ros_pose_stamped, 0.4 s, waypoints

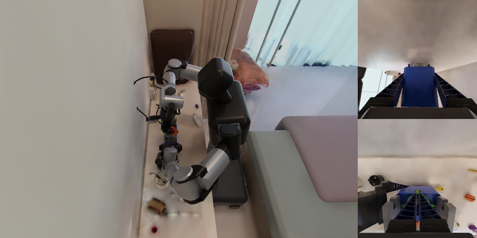R 334 -11 120, 25 1 -97, 6 -100 1, 8. L 289 35 33, 2 -71 -71, 100 2 0, 76. Camera 231 654 1118, 1 -61 -79, -100 -1 0
right_pose: {position: {x: 0.3340, y: -0.0111, z: 0.1201}, orientation: {x: -0.991, y: -0.029, z: -0.127, w: 0.000}}
right_gripper: {position: 0.0078}
left_pose: {position: {x: 0.2895, y: 0.0352, z: 0.0333}, orientation: {x: 0.647, y: 0.660, z: -0.267, w: 0.273}}
left_gripper: {position: 0.0761}

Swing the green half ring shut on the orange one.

right_pose: {position: {x: 0.3307, y: -0.0142, z: 0.1201}, orientation: {x: -0.992, y: 0.002, z: -0.129, w: -0.007}}
right_gripper: {position: 0.0000}
left_pose: {position: {x: 0.2896, y: 0.0350, z: 0.0334}, orientation: {x: 0.646, y: 0.660, z: -0.268, w: 0.274}}
left_gripper: {position: 0.0346}
